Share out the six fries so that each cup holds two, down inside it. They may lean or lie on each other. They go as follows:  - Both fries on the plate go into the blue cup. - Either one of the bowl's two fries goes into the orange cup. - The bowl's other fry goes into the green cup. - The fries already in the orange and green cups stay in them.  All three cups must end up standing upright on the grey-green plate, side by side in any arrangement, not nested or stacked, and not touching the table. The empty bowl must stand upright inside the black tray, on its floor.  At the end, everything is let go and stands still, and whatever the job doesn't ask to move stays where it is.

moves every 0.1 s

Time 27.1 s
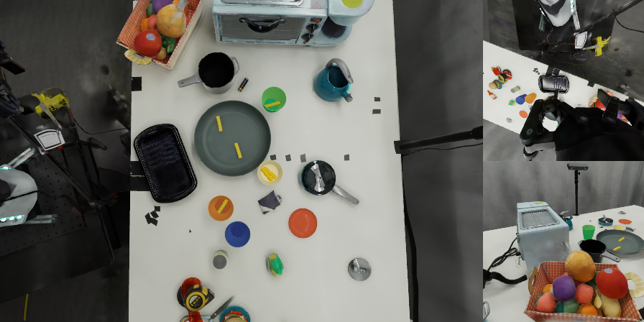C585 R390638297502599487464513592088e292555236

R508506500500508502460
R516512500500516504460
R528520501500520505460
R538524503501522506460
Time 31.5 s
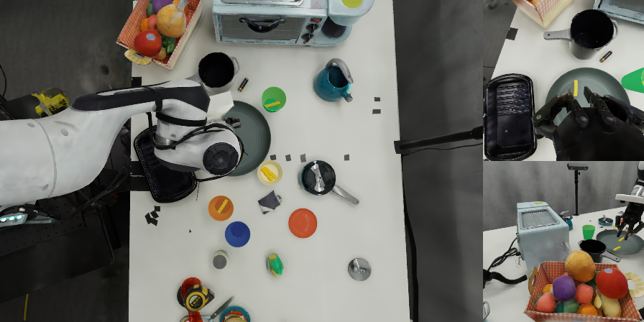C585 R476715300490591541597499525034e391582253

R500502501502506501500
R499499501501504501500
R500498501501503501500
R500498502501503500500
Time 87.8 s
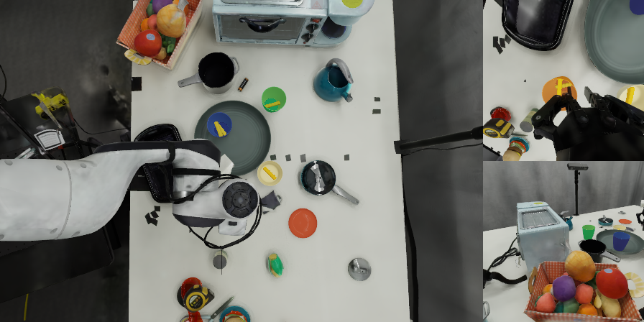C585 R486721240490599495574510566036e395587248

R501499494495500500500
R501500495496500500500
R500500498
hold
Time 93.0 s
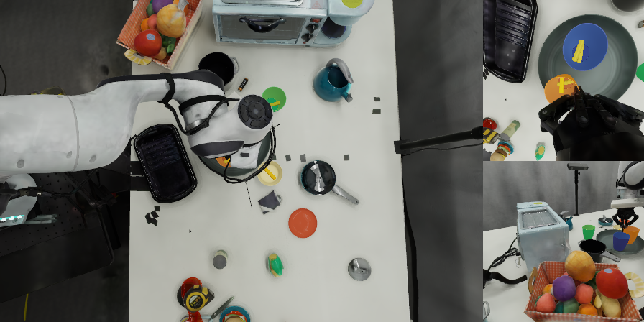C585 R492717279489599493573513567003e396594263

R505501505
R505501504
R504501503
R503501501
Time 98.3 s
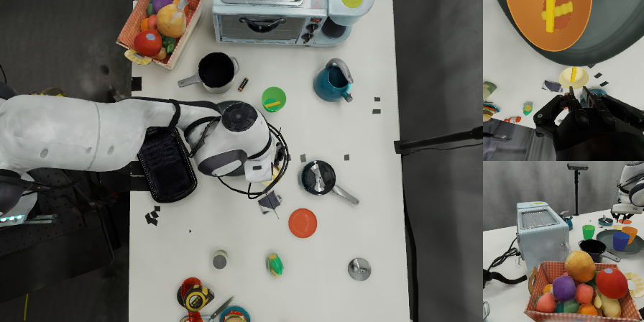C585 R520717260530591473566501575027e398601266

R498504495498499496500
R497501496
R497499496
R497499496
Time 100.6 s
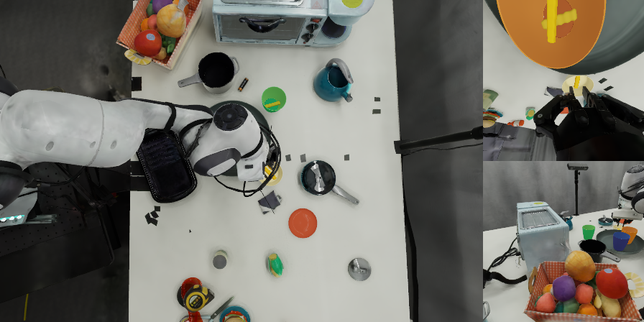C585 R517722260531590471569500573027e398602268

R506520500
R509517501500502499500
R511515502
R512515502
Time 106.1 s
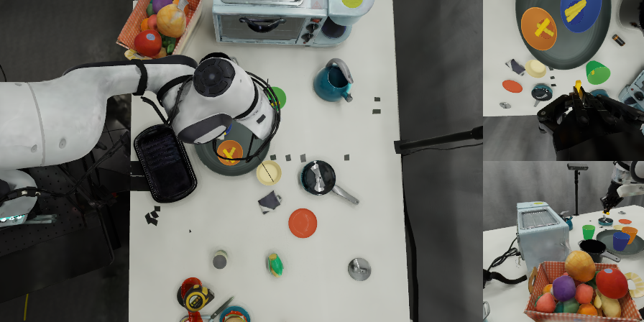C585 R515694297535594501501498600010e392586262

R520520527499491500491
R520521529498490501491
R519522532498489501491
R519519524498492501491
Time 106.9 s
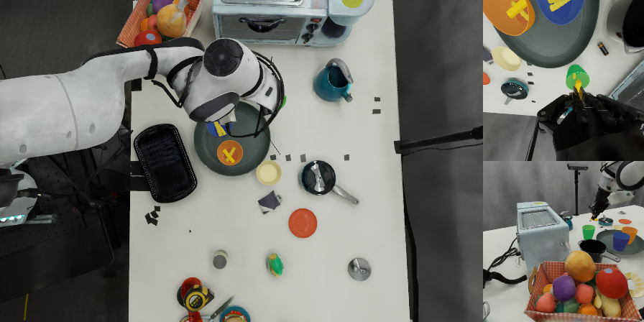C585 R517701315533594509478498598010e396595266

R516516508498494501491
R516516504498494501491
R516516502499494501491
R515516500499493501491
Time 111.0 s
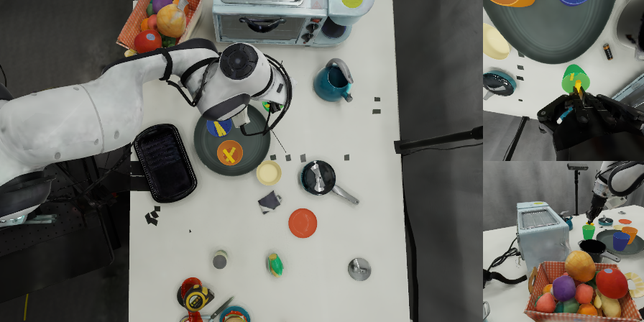C585 R520709318529595512463500593009e400606265

R504532502
R505535503
R507535504
R508528505
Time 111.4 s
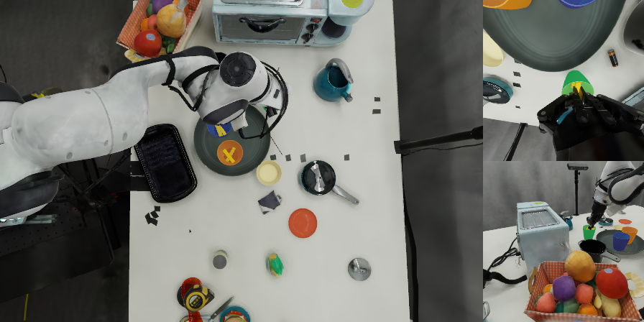C585 R519717317528595511463500593009e401609266

R510522505
R512514506
R512508506
R512505506501500498514
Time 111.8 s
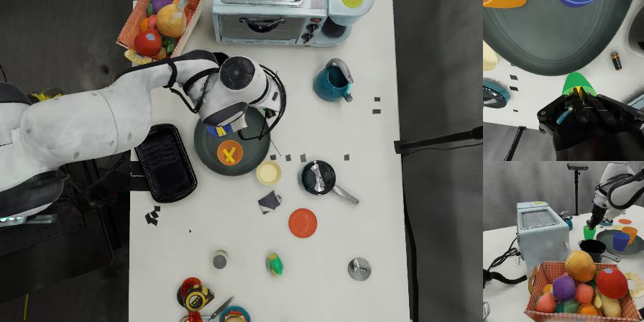C585 R518720317528595511463500593009e402612266

R512505505501500498510
R512505505501500498510
R511506505
R510505504
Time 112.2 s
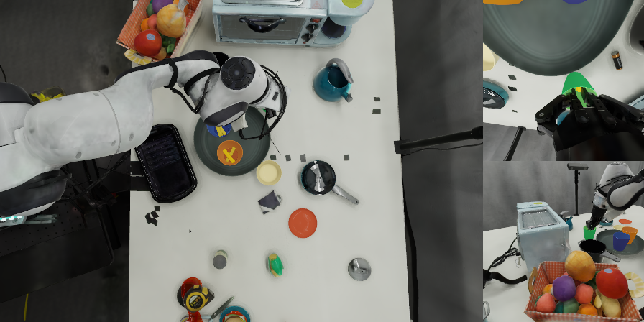C585 R519722317528595512463499593019e402613266

R510501503
R510496502
R509492501
R505493500
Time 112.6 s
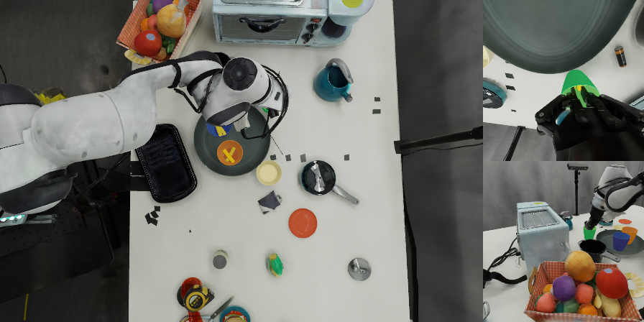C585 R521722318530595512464499593019e402616267

R501496500
R498499499
R497491499
R497481499
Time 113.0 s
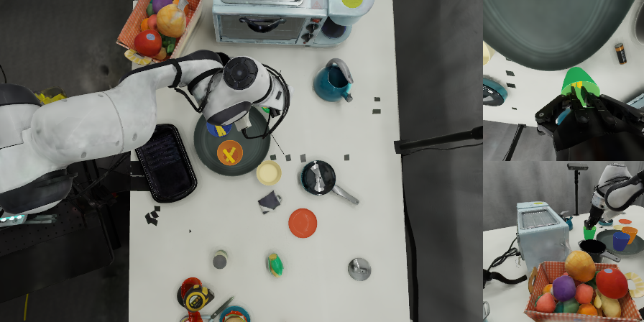C585 R522721318531594513464499593019e402616267

R496470499500502502500
R495462498500504503500
R492464495501511506517
R488470492502518508517
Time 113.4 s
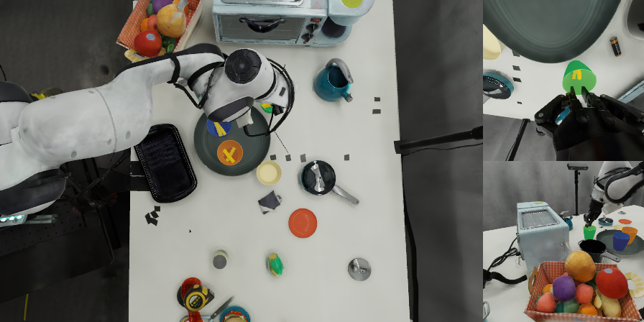C585 R524713318530595511468499595027e401612267

R486480489503523510514
R485487486503525510500
R486492483504526510500
R486493482504527509500
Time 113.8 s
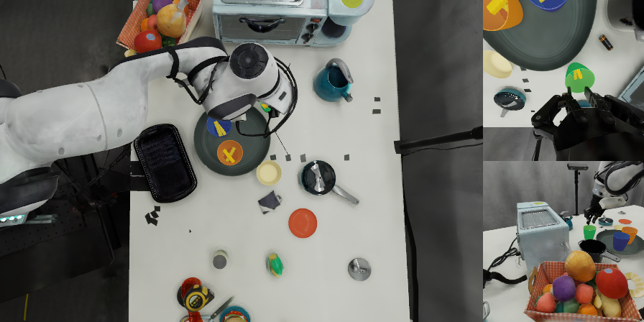C585 R522709315525596508491494599037e401609267

R487495482505527509500
R486496482506527508500
R486500485506527508500
R486505488506527508500
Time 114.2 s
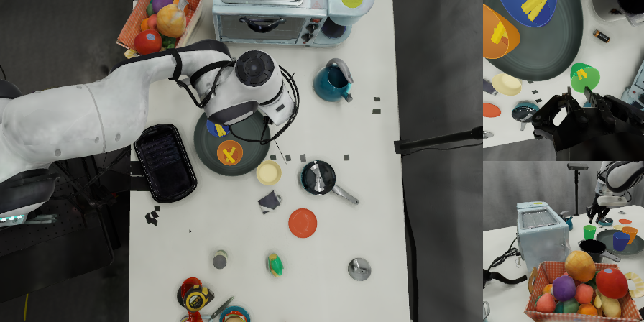C585 R521710310522597507517489598037e401609267

R486512493505520507500
R488516497503512505500
R489520500502507504500
R491520501501505503500
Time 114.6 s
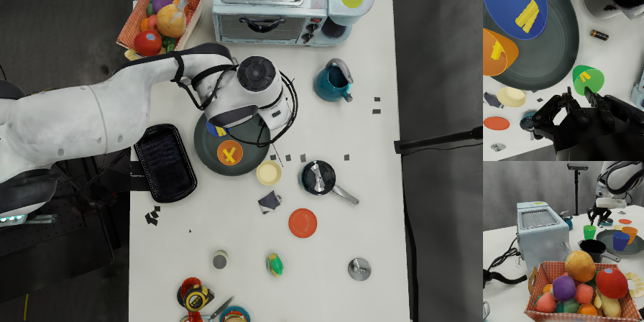C585 R519714309519598507528487595037e401610267

R493516501501504502500
R496512502502503502500
R499510502502503501500
R501509502502503500500
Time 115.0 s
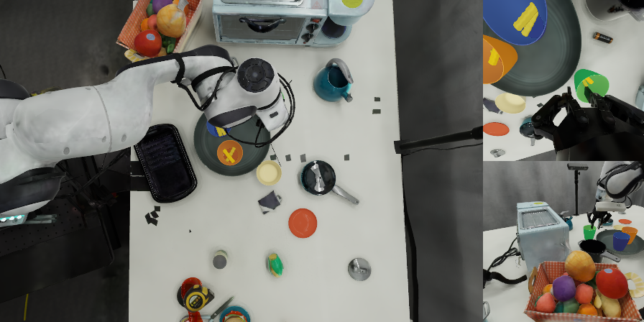C585 R518717309518598507529488595037e401612267

R501510502502503500500
R501511502502503500500
R501508502502503500500
R501506502502503500500
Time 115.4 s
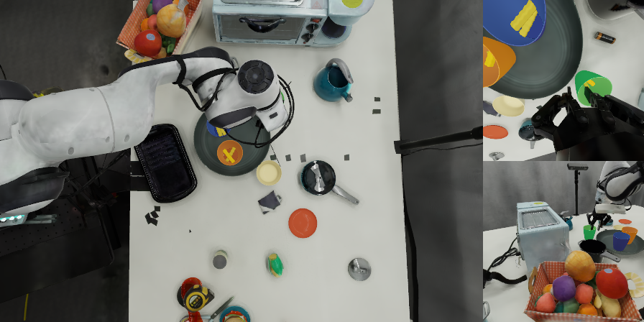C585 R518720309518598506530488595037e401614268

R502503502502503500500
R501501502502502500500
R501501501502502500500
R500501501502502500500
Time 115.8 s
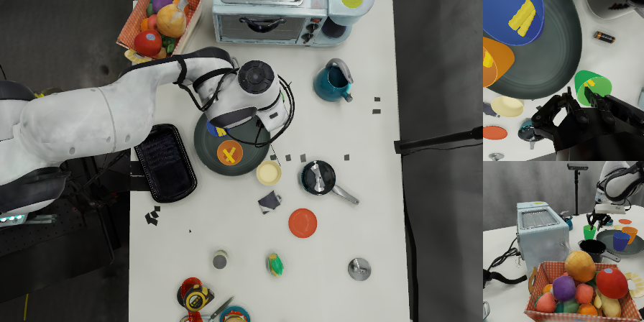C585 R518720310518598507530488595037e402614268

hold
hold
hold
hold
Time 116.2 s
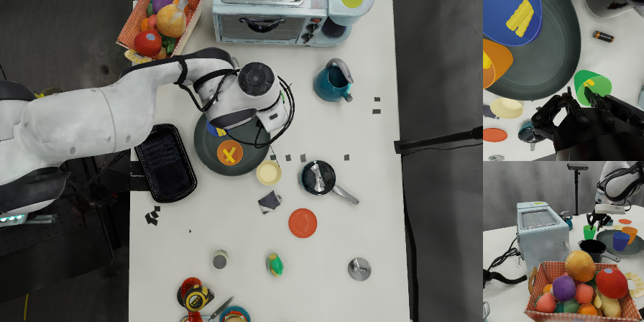C585 R518720310518598508531487594037e402614268

hold
hold
hold
R499500499500500500464
R499500499500500500464
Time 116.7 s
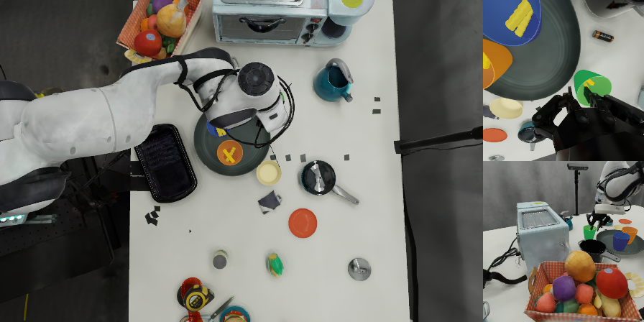C585 R518720310518598508531486594028e402614268

R499500500500500500466
R499500500500500500477
R498500500500500500487
R498500500
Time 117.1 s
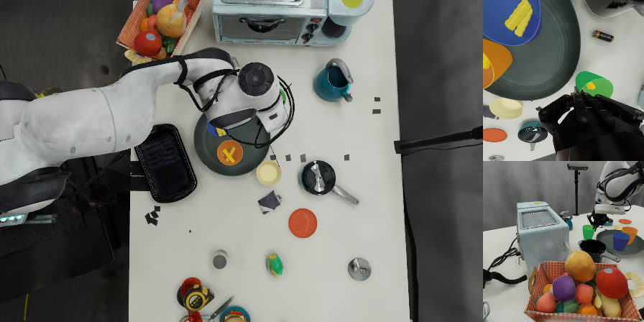C585 R519720310518598508531486594004e402614268

R498500499
R499499499
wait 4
R499492499500499501497
R499484499500497501497
R498471498500490501497
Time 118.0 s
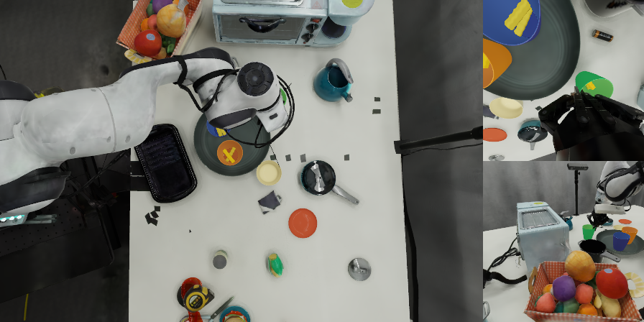C585 R519719310519598508530486594004e401613267

R496460497500482501497
R492455492500476502497
R487453488500474503497
R481462479500473503497
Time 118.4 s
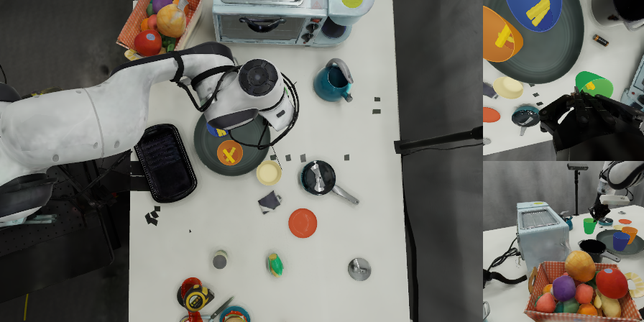C585 R519708308519598511511486598004e401606264

R476472472500472503497
R472488467500471503497
R470500464500471503497
R472509466500471502497
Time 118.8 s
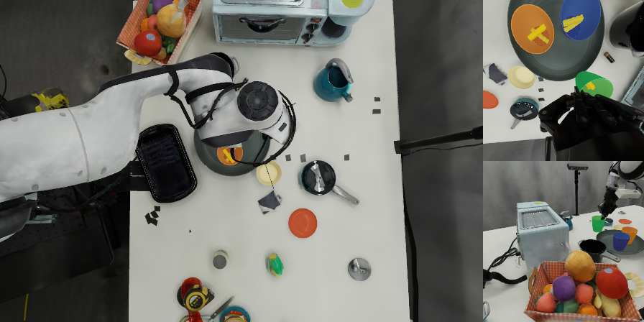C585 R514705300513598514489487599004e399598257

R476513470501472501497
R483509480501478499497
R487507486501485499497
R491505490501491498497
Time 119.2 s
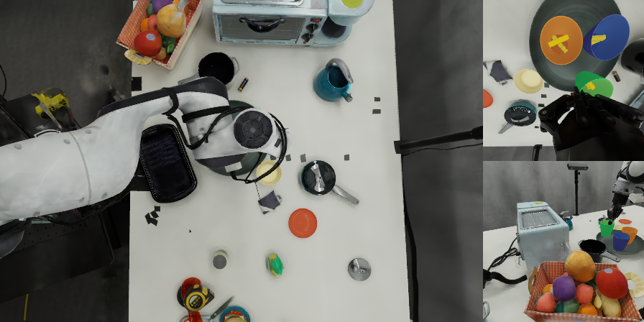C585 R508711291508598517469486594004e399596250

R493504492500494498497
R495503492500495498497
R496501493500496499497
R499500494500496499497
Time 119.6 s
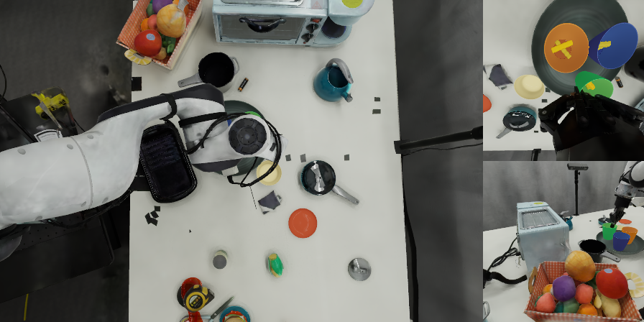C585 R505715289507598517467486593004e399595249

R501500495501496498497
R502500497501496498497
R503502497501496498497
R503501498501497498497
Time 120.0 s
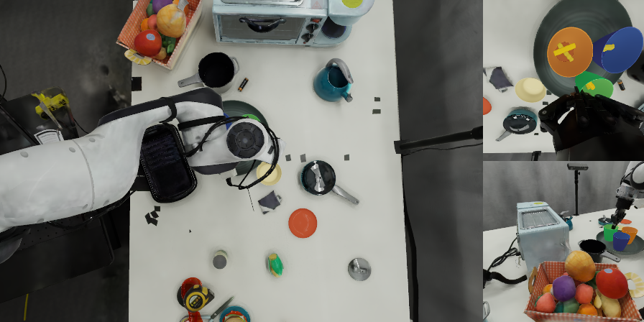C585 R504717287507598517467486593004e399595248

R504499500501497498497
R505498501501497498497
R506496501501497498497
R507496501501497498497
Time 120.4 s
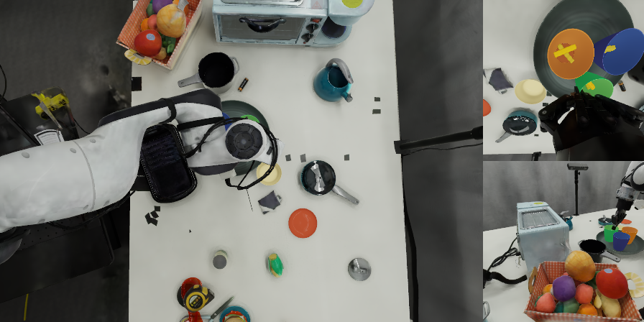C585 R504717287507598517467486593004e399595248

R507495501501497498497
R507495501501497498497
R506496500500497499497
R505497500
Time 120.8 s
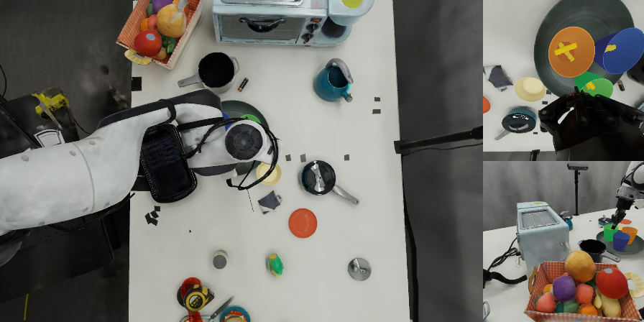C585 R504717287508598518465486592004e399595247

R504498500
R503499501
R502500501
R501501501
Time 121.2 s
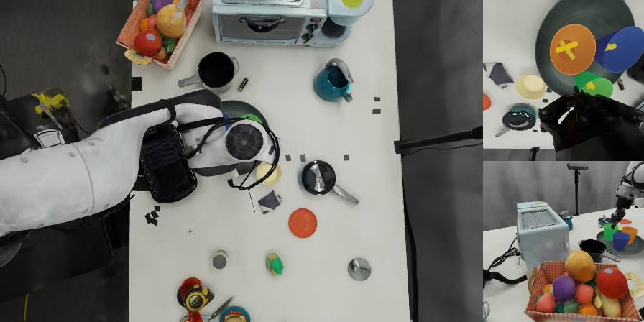C585 R505716287509598518464486592004e399595247

R501502500
R500503500
R500503501
R500503501
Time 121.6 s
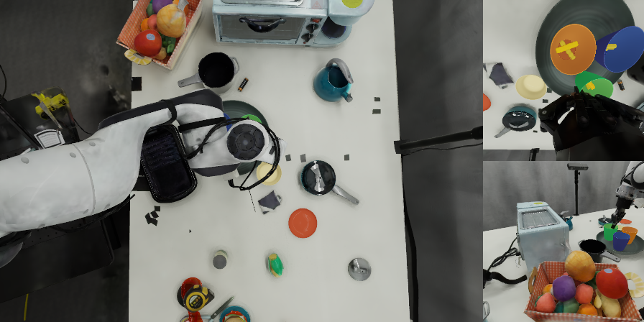C585 R505716287508598518464486592004e399596247

hold
hold
hold
hold
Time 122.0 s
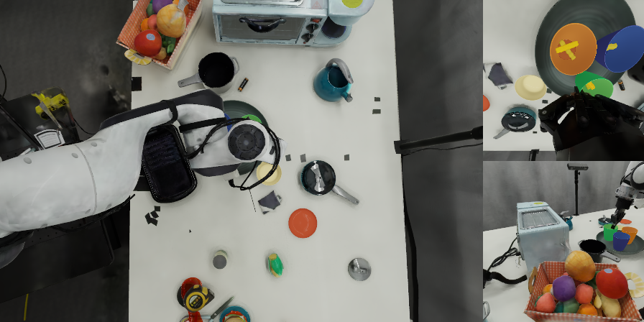C585 R505716287508598518464486592004e400596247

hold
R500504500
R500508500
R500508499
R501506499
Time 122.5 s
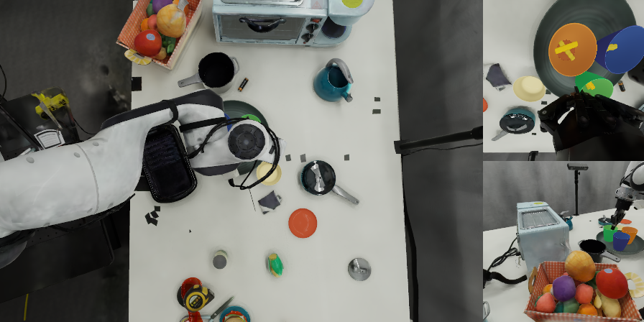C585 R505718287507598518464486592004e400597247

R502504499500501499516
R502501499500501499516
R502500499500500499516
R502501499500500499506
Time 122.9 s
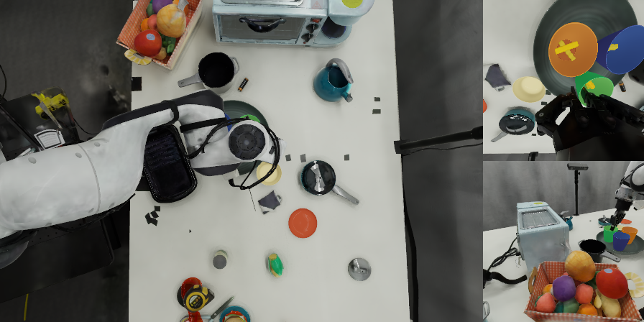C585 R505718287507598518464486592020e400597247

R502501499
hold
hold
hold
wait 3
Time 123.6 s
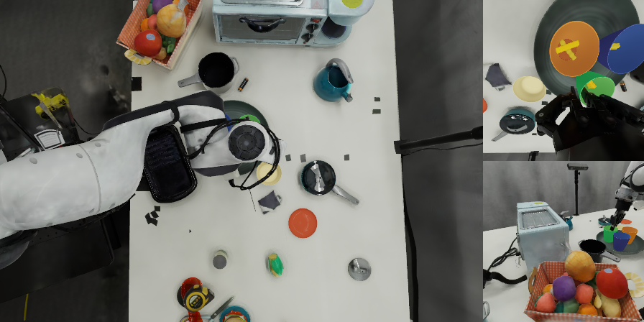C585 R505719287508598518464486592020e400597247

R500490499
R500480498
R500473495501504501500
R498468492501508502500
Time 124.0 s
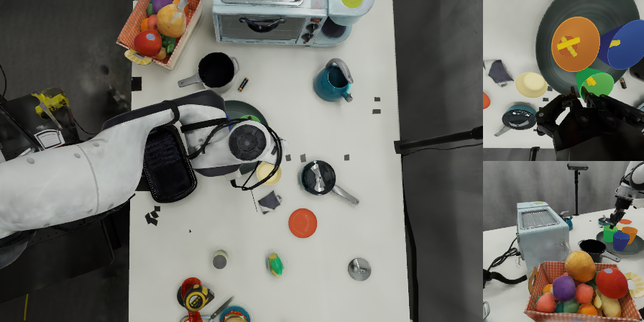C585 R508716287510598518464486592020e400597247

R495473482503515504516
R493480472504521507516
R490489465505525508513
R488496462506526509500
